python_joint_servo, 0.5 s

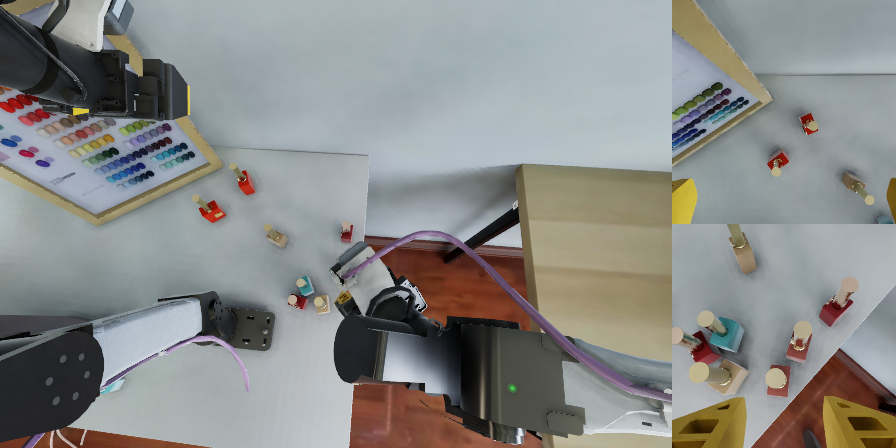R joints 88 46 36 -46 27 36, 83 -23 139, 47 47 -75, 70 -72 -1, 35. L joints 12 77 97 -84 5 11, 273 274 302, 44 1 -90, 0 -100 -1, 93. Camera 29 -21 606, 31 9 -95, 10 -99 -6
right.servo_j([1.536, 0.808, 0.623, -0.807, 0.472, 0.623])
right.gripper.move(0.035)
left.servo_j([0.214, 1.352, 1.692, -1.461, 0.088, 0.187])
left.gripper.move(0.093)

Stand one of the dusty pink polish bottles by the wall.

right.servo_j([1.597, 0.849, 0.573, -0.698, 0.534, 0.649])
right.gripper.move(0.034)
